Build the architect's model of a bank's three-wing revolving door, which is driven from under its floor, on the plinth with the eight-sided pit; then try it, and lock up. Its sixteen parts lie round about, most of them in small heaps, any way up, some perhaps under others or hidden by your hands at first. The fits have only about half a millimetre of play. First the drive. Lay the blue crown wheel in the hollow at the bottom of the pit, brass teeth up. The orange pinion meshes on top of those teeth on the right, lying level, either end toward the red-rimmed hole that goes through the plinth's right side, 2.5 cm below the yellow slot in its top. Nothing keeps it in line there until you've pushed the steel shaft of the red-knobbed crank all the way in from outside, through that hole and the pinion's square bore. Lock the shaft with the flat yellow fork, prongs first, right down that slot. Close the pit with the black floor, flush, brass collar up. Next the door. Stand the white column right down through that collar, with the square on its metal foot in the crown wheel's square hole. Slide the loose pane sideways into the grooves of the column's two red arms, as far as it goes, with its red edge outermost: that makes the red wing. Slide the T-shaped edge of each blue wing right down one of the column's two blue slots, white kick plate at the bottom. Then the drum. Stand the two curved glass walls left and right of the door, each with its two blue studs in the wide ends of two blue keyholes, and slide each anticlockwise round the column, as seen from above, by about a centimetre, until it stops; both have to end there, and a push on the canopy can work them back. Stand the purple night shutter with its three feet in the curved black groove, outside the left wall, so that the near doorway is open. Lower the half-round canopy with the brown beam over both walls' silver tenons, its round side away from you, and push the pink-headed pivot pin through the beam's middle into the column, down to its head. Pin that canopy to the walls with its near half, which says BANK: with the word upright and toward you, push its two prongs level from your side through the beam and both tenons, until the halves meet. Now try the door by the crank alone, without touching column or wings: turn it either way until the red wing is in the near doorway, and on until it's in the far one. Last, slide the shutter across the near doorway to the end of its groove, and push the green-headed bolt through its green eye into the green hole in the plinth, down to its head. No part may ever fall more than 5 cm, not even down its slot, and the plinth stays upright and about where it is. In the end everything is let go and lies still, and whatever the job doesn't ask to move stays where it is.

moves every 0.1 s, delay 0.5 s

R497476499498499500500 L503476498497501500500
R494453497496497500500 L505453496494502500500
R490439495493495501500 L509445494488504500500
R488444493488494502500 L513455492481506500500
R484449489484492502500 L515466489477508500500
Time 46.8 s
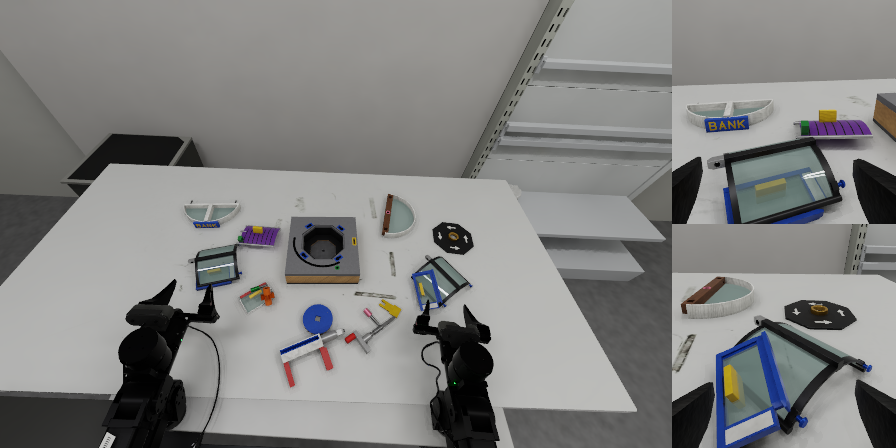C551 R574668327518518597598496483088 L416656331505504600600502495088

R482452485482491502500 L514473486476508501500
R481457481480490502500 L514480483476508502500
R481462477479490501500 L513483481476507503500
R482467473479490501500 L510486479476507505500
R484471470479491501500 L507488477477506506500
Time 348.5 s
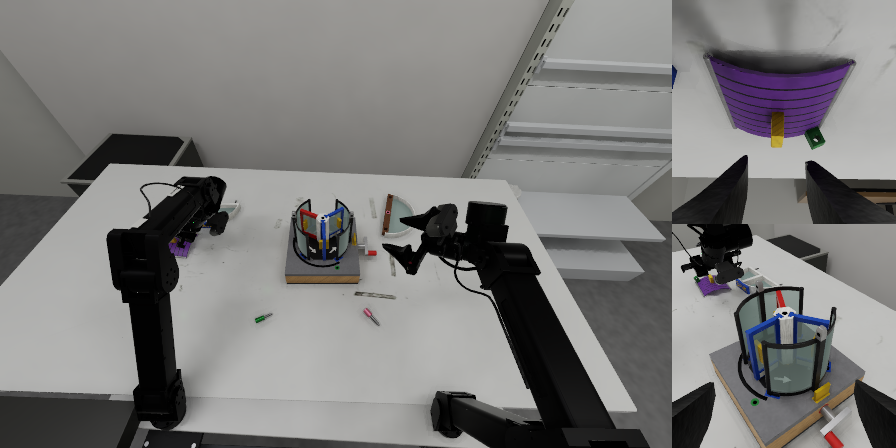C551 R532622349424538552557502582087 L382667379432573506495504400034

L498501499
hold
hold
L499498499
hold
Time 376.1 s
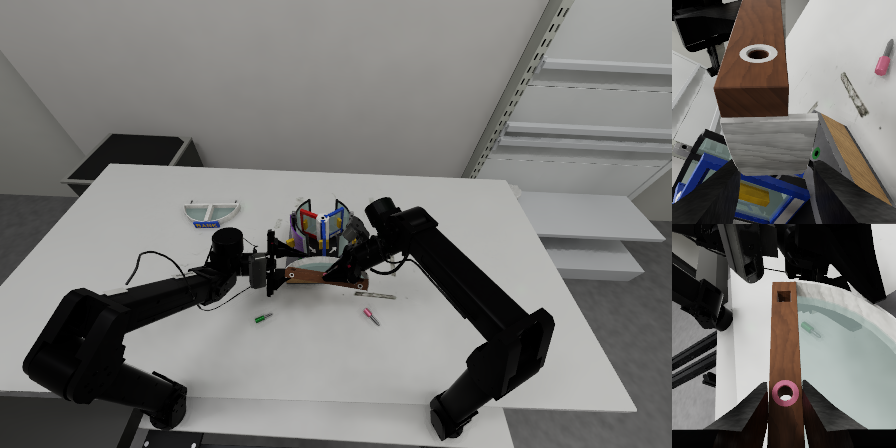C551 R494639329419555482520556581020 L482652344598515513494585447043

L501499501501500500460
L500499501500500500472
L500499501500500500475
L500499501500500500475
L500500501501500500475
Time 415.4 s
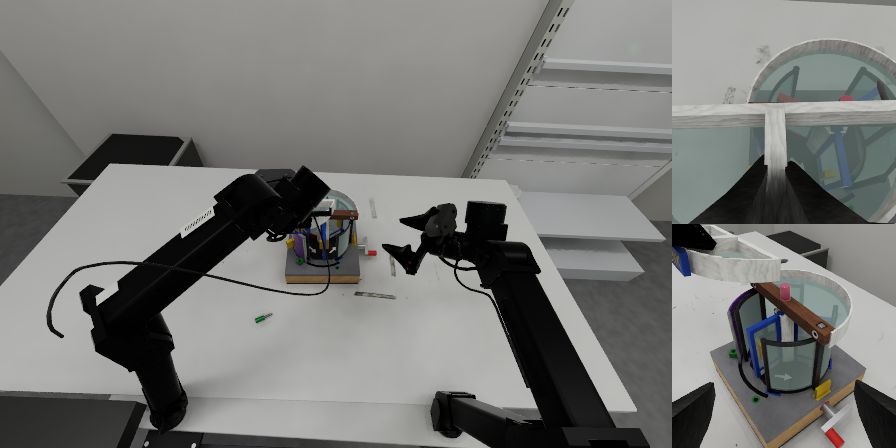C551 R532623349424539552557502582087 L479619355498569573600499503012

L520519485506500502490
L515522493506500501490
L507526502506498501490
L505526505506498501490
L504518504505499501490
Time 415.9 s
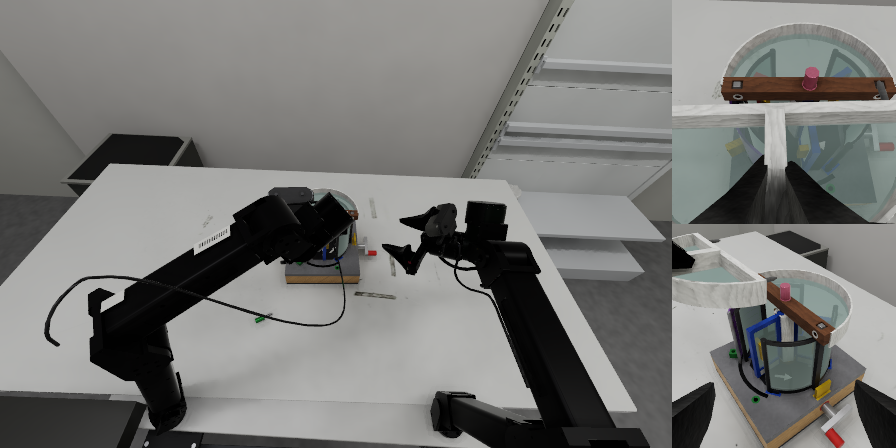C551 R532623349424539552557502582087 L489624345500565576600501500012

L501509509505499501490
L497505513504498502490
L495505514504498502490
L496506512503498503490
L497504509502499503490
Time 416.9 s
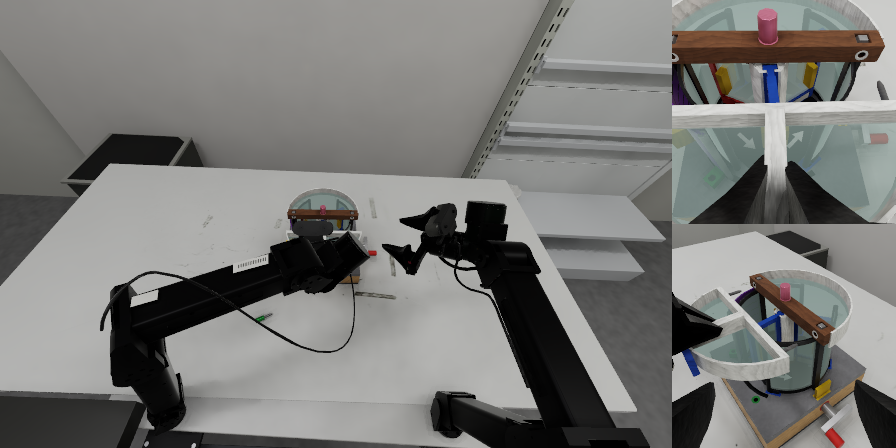C551 R532623349424539552557502582087 L495639349502560580600499499012

L497502504
L497502501
L497502500
L497501500
L497501500
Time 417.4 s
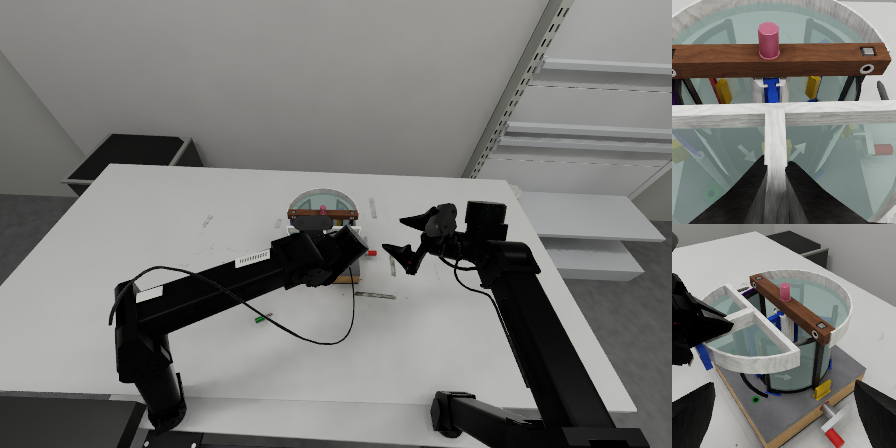C551 R532623349424539552557502582087 L495638353501559581600499499012

L497501500
L497501500
L498500500
hold
hold
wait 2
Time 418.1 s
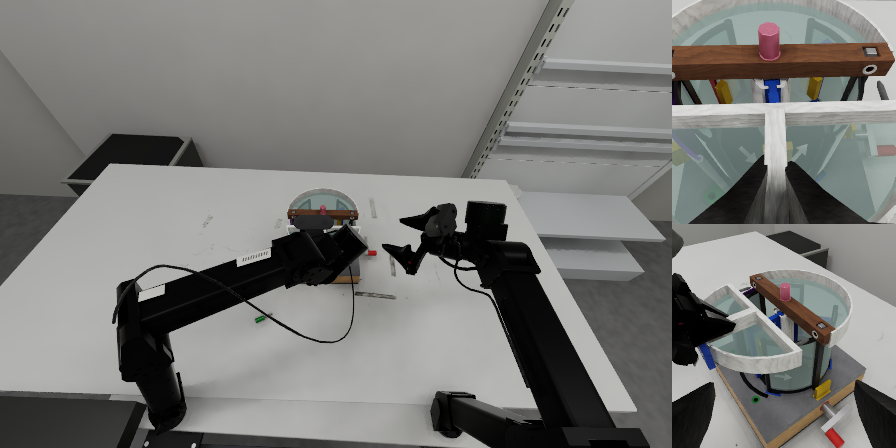C551 R532623349424539552557502582087 L495639353500559581600500500012

L500500502
L500501503
L499501505
L499500506
L500501505
L501501504
L501500504
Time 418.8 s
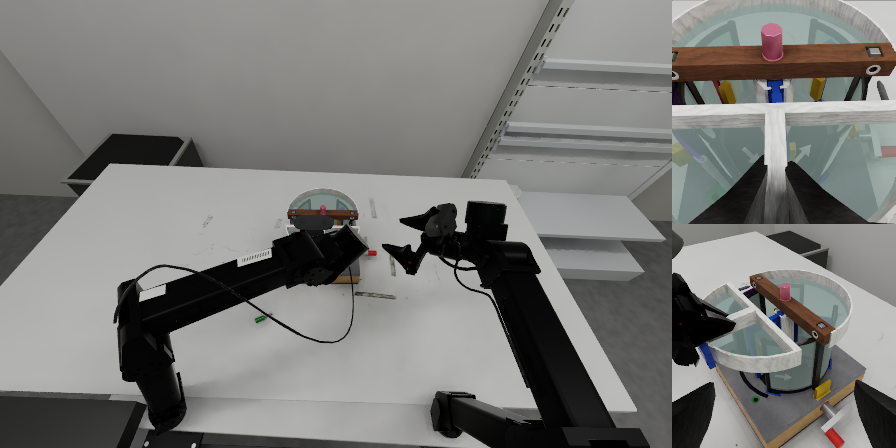C551 R532623349424539552557502582087 L494639353499559581600502500012

L501501504
L501501504
L502501504
L502501504
L502501504
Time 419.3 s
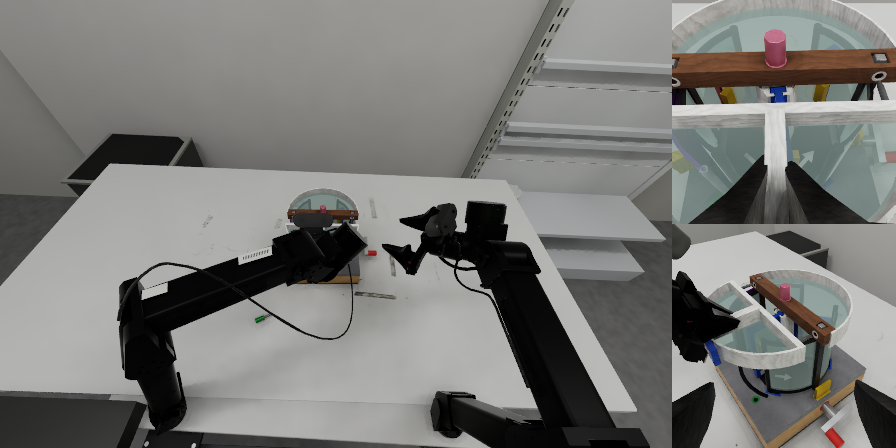C551 R532623349424539552557502582087 L494639355498558581600502500012

L502501504
L501501505
L501501506
L501500507500500498490
L500500500500500500490
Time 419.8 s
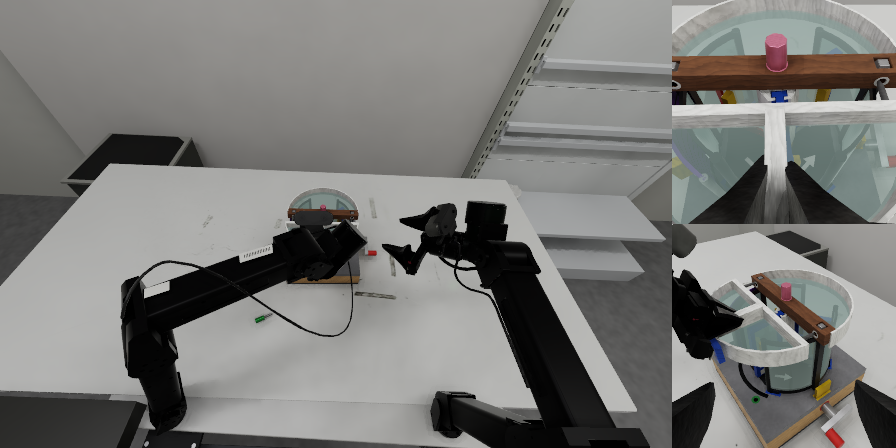C551 R532623349424539552557502582087 L494639356498558581600502500012

L500500500
hold
hold
hold
L499499502500502499490
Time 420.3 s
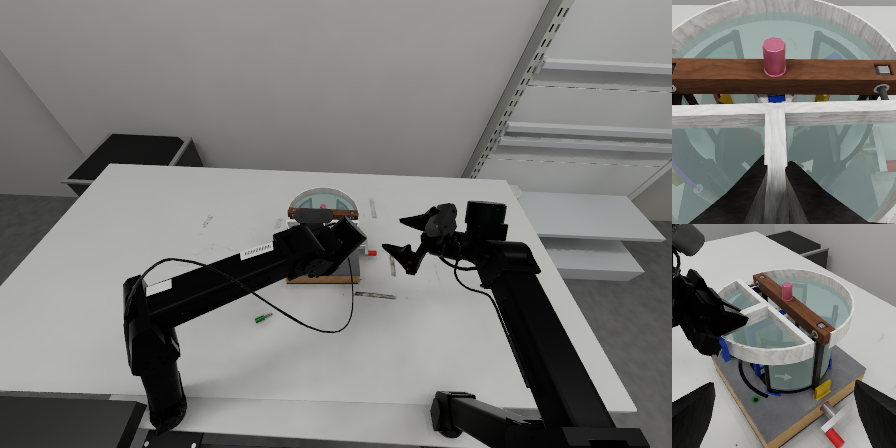C551 R532623349424539552557502582087 L494639358499559581600501500012

L498498503501504498490
L498498506501503498490
L500498508
L500498509
L500497510
L500497509
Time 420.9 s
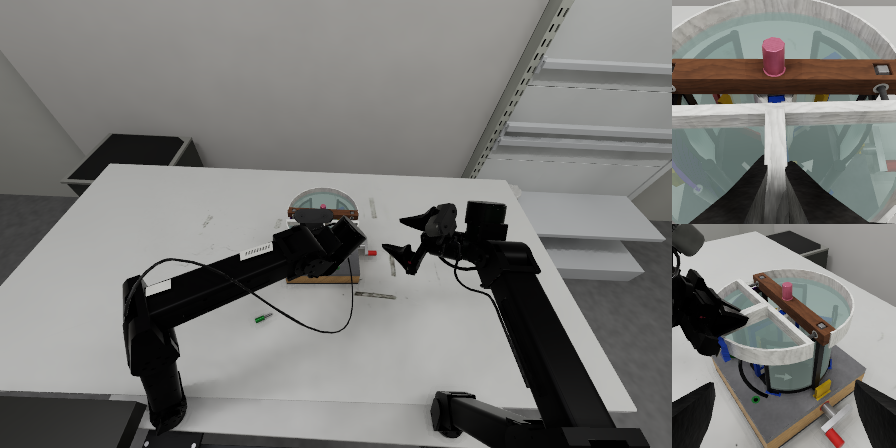C551 R532623349424539552557502582087 L494639358501558581600501498012

L500497508
L500496508
L500496507
L500495506502499498490
L500495506503499498490
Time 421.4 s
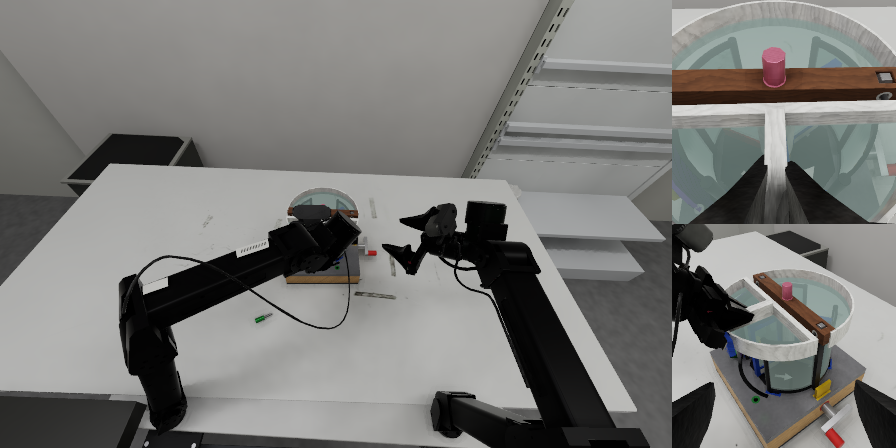C551 R532623349424539552557502582087 L494639361502559581600501497012

L500494506503499498490
L500493507503498498490
L500493508504498498490
L499492508504498497490
L499491509505498497490
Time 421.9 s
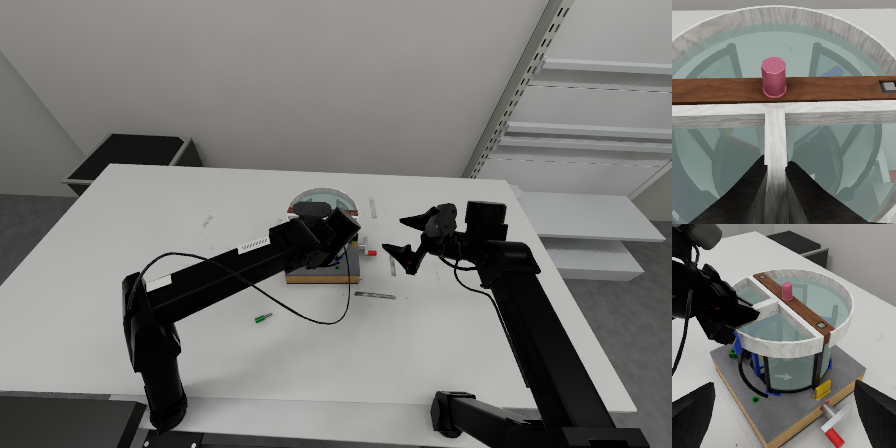C551 R532623349424539552557502582087 L494639363502559581600501497012

L499491509504498497490
L500500500500500500490
hold
hold
hold
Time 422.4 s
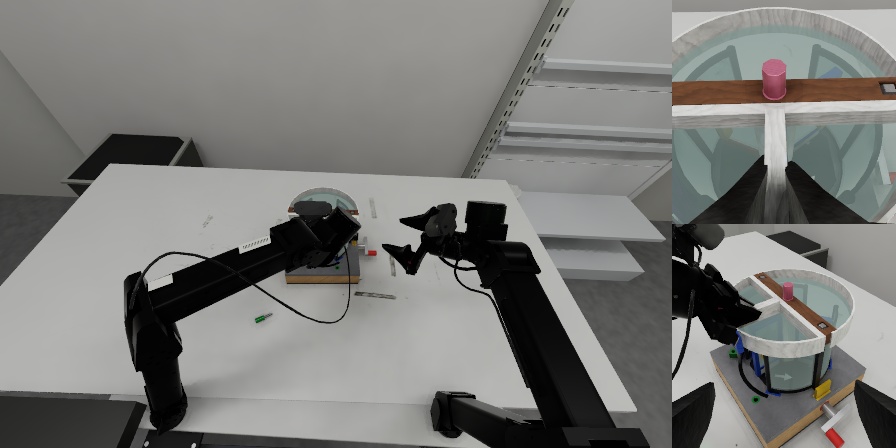C551 R532623349424539552557502582087 L494639363502559581600501497012

L500499501500500500516
L500499501500500500516
L500500501500500500512
L501503499
L501502499
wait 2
L501490499
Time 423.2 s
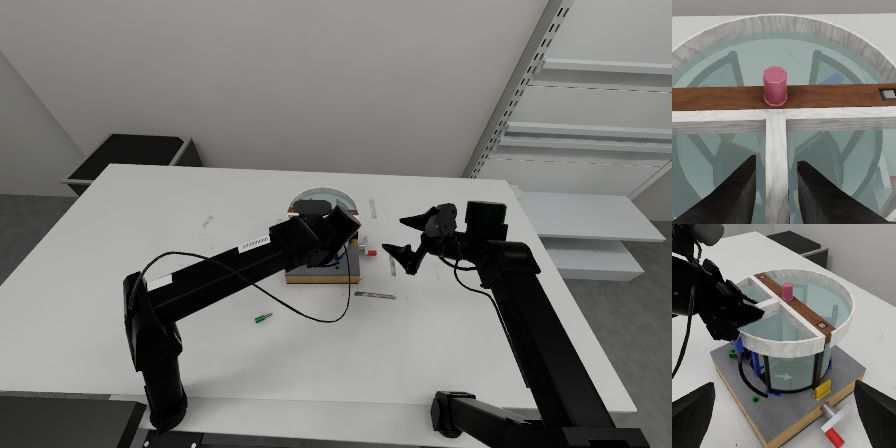C551 R532623349424539552557502582087 L494638364501558582600501497026

L501478499
L494469498497504502516
L488469496493507505516
L482483493490512508509
L479497490488515510500
L479504487487517510500
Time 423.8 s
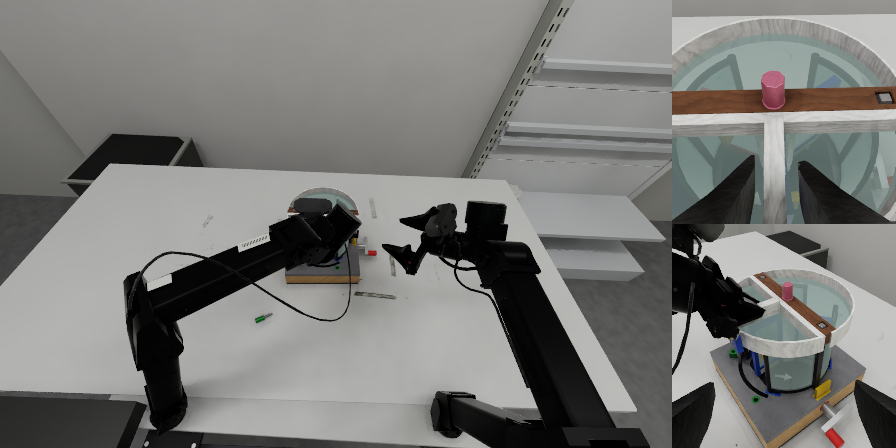C551 R532623349424539552557502582087 L494634364502558582600500497026

L479503486488518509500
L479503483489519507500
L480505482489520506500
L484505482489520504500
L487506482490521503500
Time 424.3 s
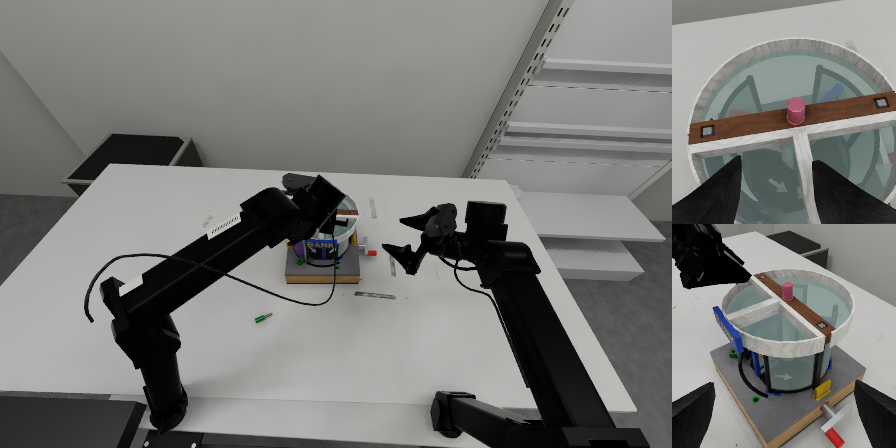C551 R532623349424539552557502582087 L486626361509569572597509479042

L491506484491521502500
L494504487492522501500
L499504491493522499500
L501503494493522497500
L505503497494522496500
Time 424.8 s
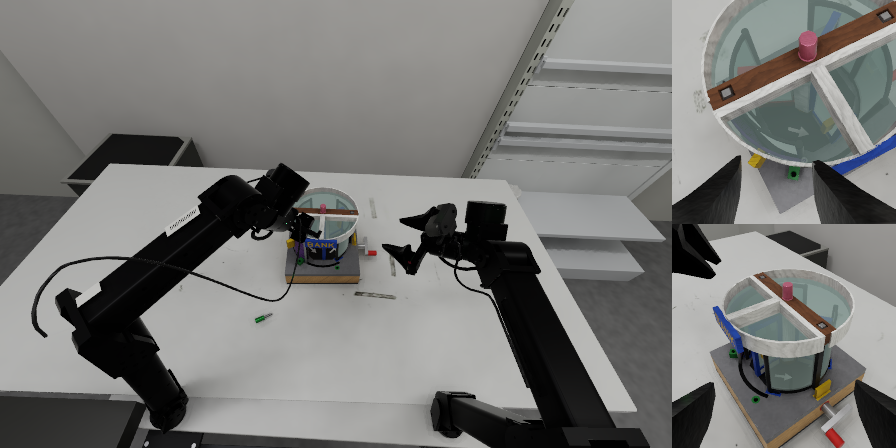C551 R532623349424539552557502582087 L476627354522581555586511450042

L506503499495523495500
L508502502496523493500
L508501505497522492500
L509501508498521491500
L509500510499521490500
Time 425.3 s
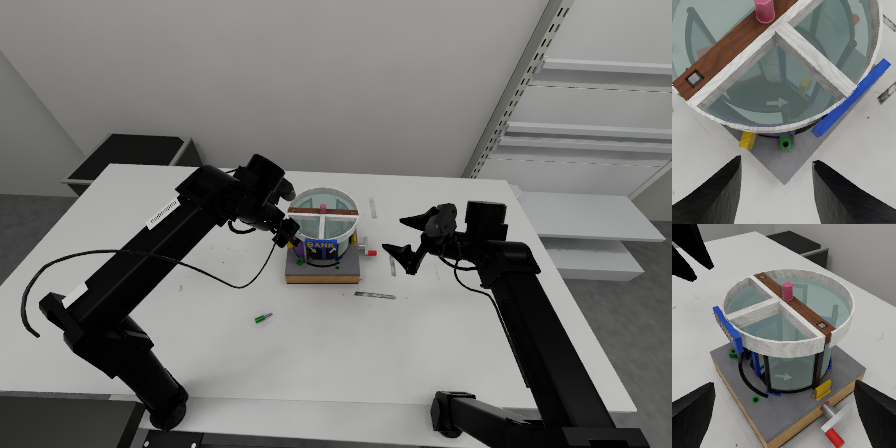C551 R532623349424539552557502582087 L473629352537585536566503425042

L508499512501521488500
L508499513502520487500
L507500516503519486500
L506500518504518485500
L503500517504516485500
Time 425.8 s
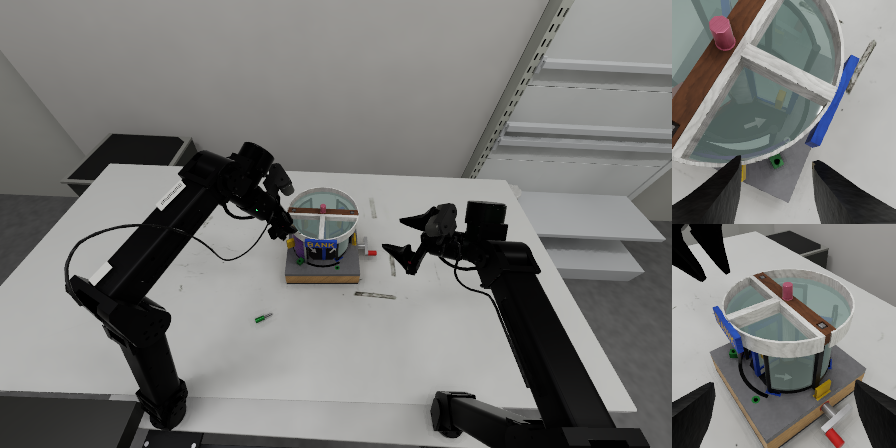C551 R532623349424539552557502582087 L476630357556581519539494408042

L502500514504513487500
L502499510503511489500
L502499504502507492500
L503501501501505493500
L505500503501504494500
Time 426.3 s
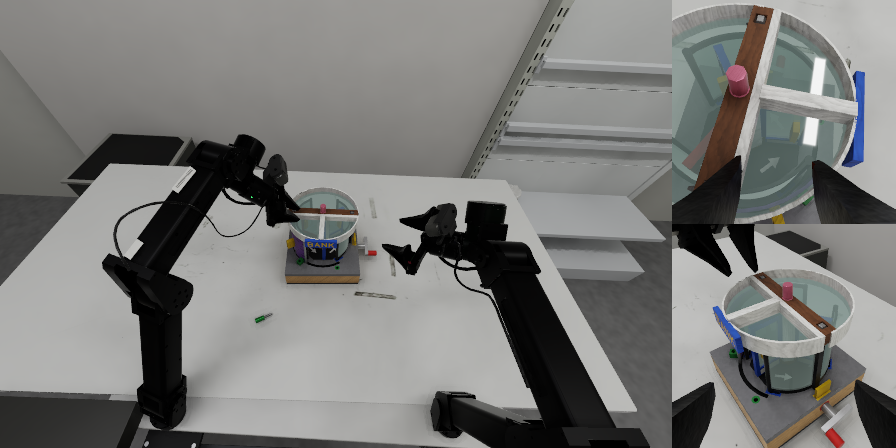C551 R532623349424539552557502582087 L477631368574567506512495401042

L506499505502504494500
L505501504501504494500
L504502504501504494500
L504501504501504494500
L504501503501503495500
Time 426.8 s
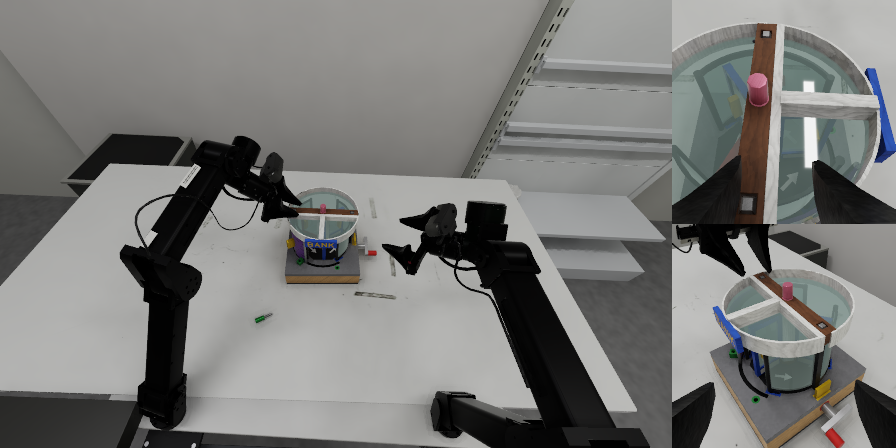C551 R532623349424539552557502582087 L477632372581559501502499400042

L503500500500502497500
L502498499
L502498498
L502500497
L502500497498501498500
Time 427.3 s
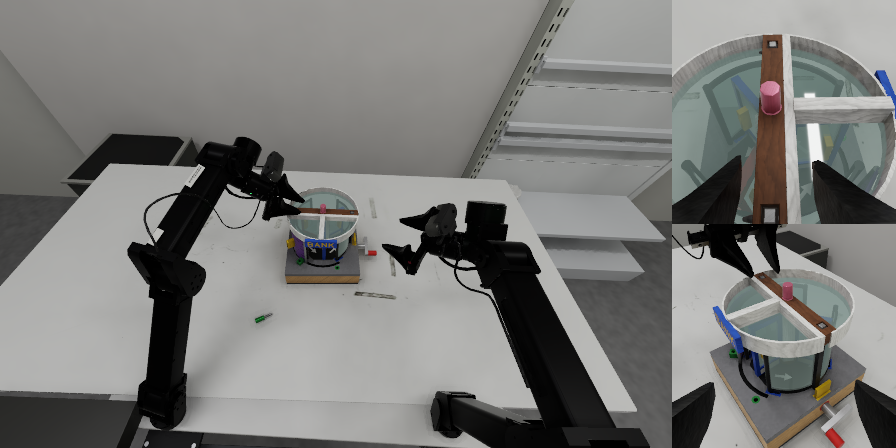C551 R532623349424539552557502582087 L478634375584554499498502400042

L502499498
L501499499
hold
hold
hold
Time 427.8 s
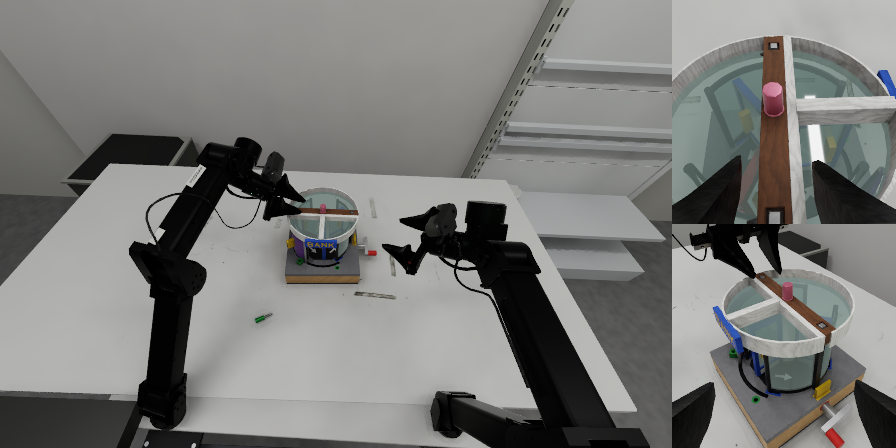C551 R532623349424539552557502582087 L479634375585553498497502400042

hold
L505504499
L509507499
L512505500
L507500501
L505500502
L505501502
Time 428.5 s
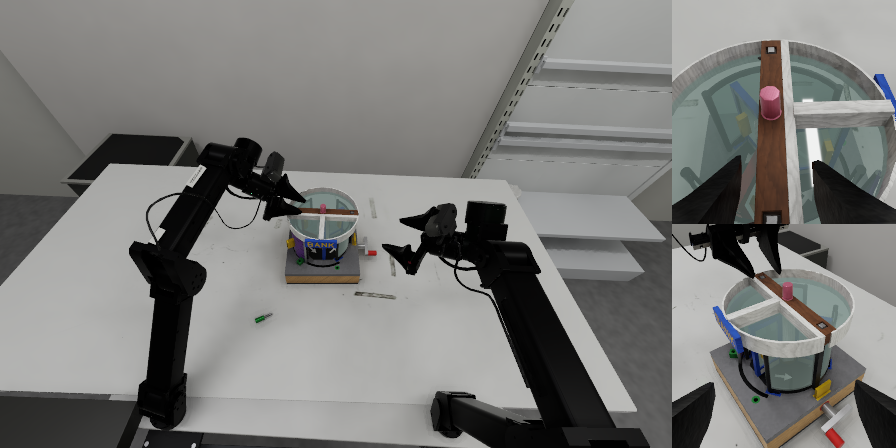C551 R532623349424539552557502582087 L479634375585552497496501400042

L506502502
L505502502
L504501502
L504501502
L504500501
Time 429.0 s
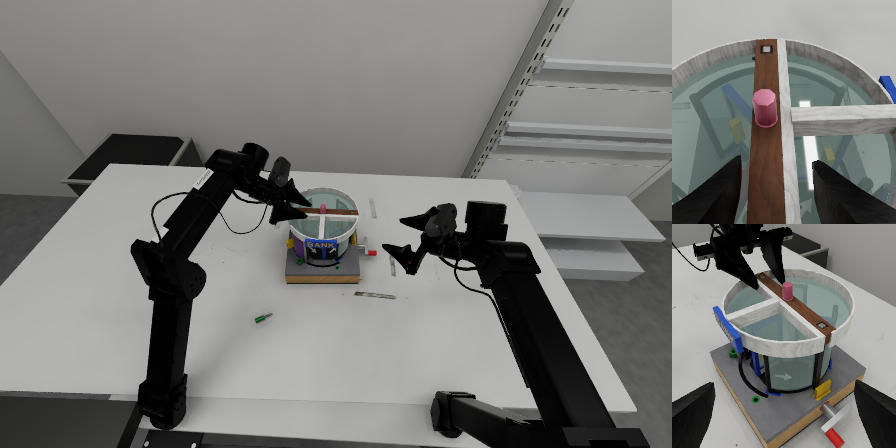C551 R532623349424539552557502582087 L483637374586551496496500400042

L502500501501499501460
L500499502501499501460
L500498501500499500473
L500498501500499500473
L500498501500499500473
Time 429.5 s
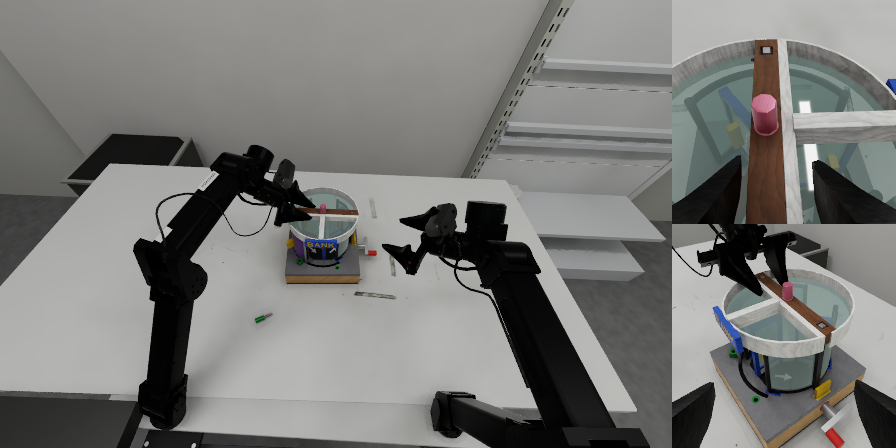C551 R532623349424539552557502582087 L485638374586551496496500400042

hold
hold
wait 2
L499499500
L499500499501498500490
L500500498
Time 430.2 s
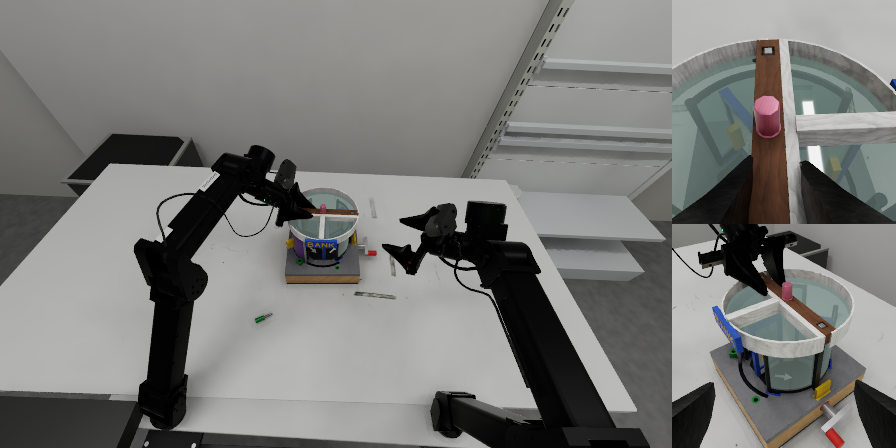C551 R532623349424539552557502582087 L486638374586551497496500400028

L500499499500498500490
L500499499500498500490
L500500498500498500490
L500500498501498500490
L500499498500498500490
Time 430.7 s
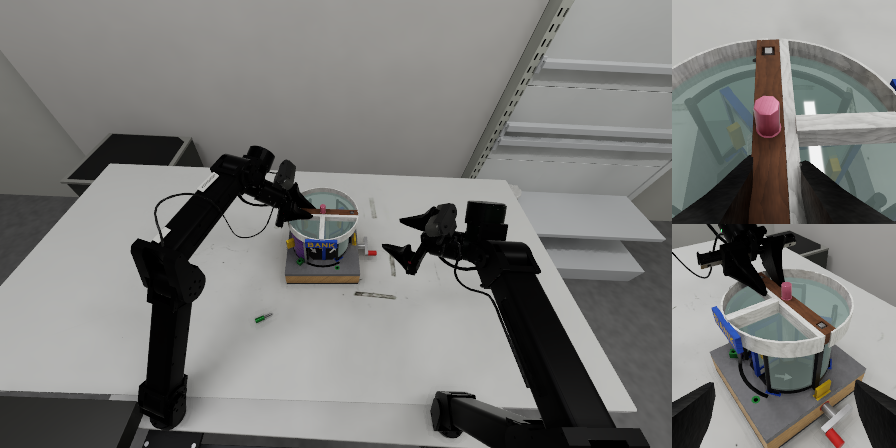C551 R532623349424539552557502582087 L486638374586552499498500400028

L500499498500498500490
L501499497500498500490
L501500496499498500490
L500500500500500500490
hold
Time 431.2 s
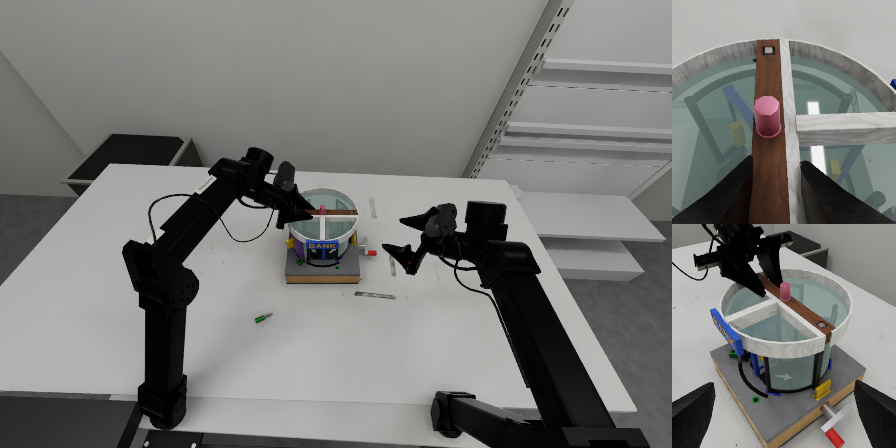C551 R532623349424539552557502582087 L485638373585552502501501400028

hold
hold
hold
R503511511499496496460 L500500499500500499515
R506522521498492492460 L500500499500500499515
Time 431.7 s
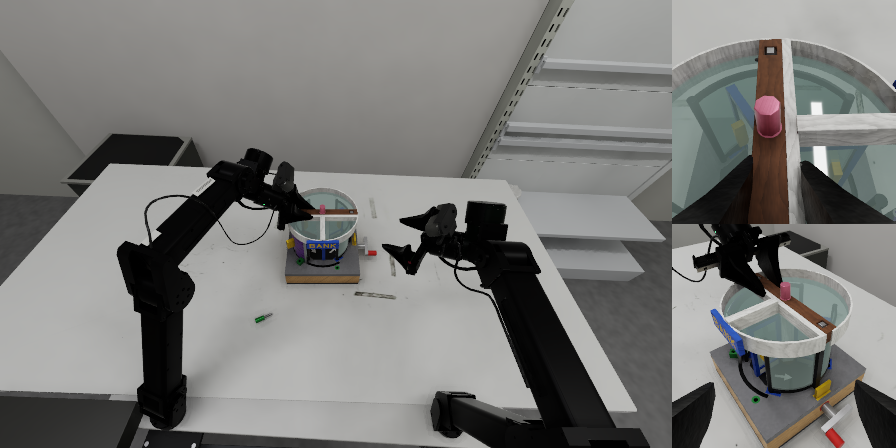C551 R532623349424539552557502582087 L485638373585552504503502400028

R506524518498492492461 L500500500500500500512
R506523515498490492481 L495496499
R507524518499488492493 L489493498
R507526516498489494500 L488494499
R507528513497488495500 L482489497499499500540
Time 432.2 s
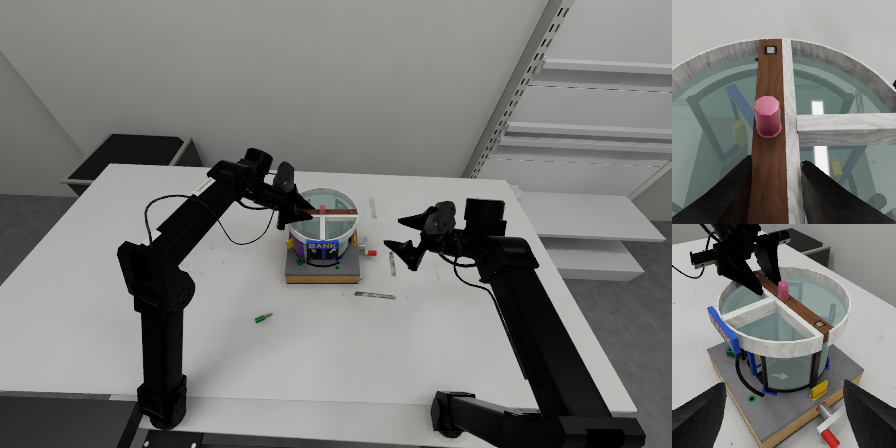C551 R533626353424544548554501584053 L485638373586552504504502400040

R507528514498486496500 L477485496499498499540
R507529512498487497500 L475483496500498499532
R507530510498487499500 L475481492500495498513
R507531511498486501500 L474482487500493498505
R507533510498487501500 L474481489501491497500
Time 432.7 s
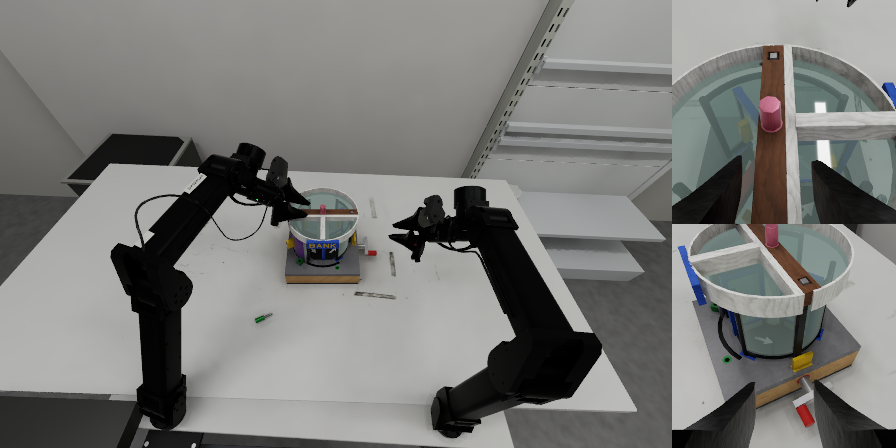C551 R537638362423554534539498592035 L481633373586551505504502400055

R505533506498487503500 L475483488501490496500
R504533506499487505500 L475487485500489496500
R504535505498487505500 L476488484501489496500
R496534502498489505500 L476491481501488495500
R488530499499492505500 L478495479501488495500
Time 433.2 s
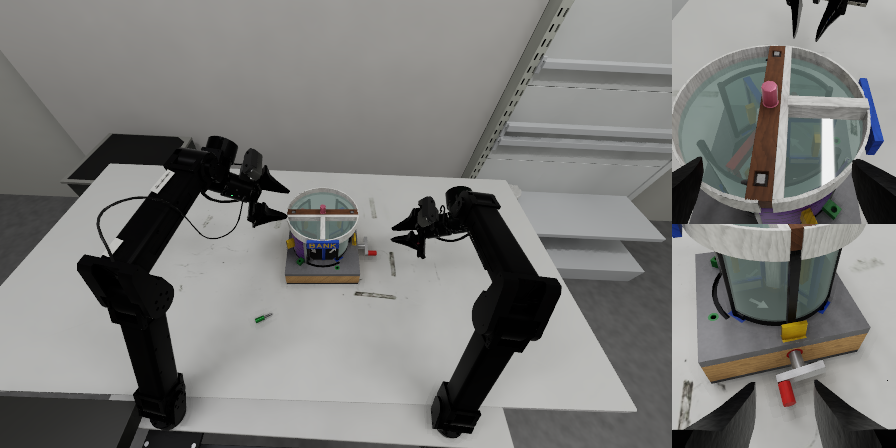C551 R541653369420558516519499598035 L467624370586549514514503401087

R484526499499494505500 L481496482501490496500
R488517499499496504500 L489497490502494497500
R495509499498499503500 L491501491501495497500
R498503498497500502500 L492504489501494497500
R499502498497500502500 L492502489501494498500
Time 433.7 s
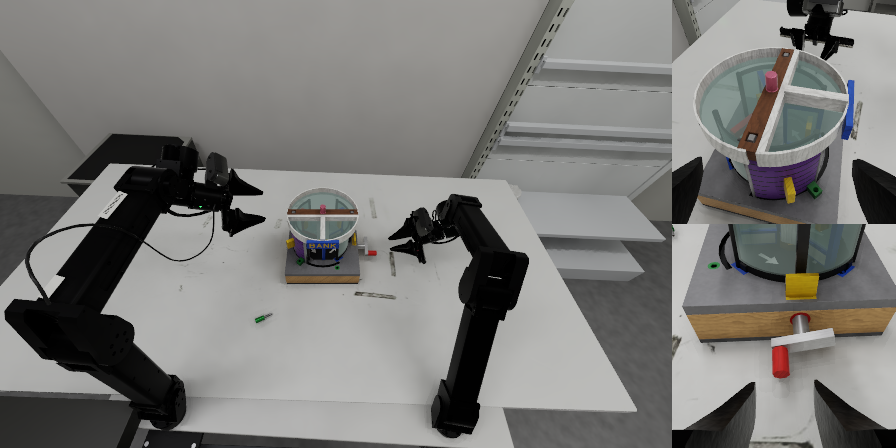C551 R541669372416553502502499600035 L455620360585543530533501406087

R499502497497500502500 L493501492501495498500
R499502497497500502500 L494502494501496499500
R499502498497501502500 L495502495501497499500
R500502498497501501500 L495502495501497499500
L495502495501497499500
